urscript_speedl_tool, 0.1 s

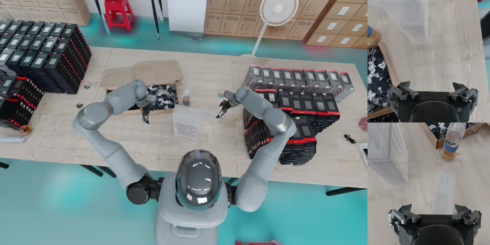R 259 1210 727, -38 92 14, 31 -1 95, 101. L -206 1137 638, 13 99 -2, -22 1 -98, 102. Camera 1395, 1 88 47, 100 -1 0

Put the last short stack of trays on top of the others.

speedl(in_tool([-0.063, 0.062, 0.069, -0.13, 0.04, 0.18]), a=5) # right
rq_move(0) # right
speedl(in_tool([0.000, 0.000, 0.000, 0.00, 0.00, 0.00]), a=5) # left
rq_move(1) # left
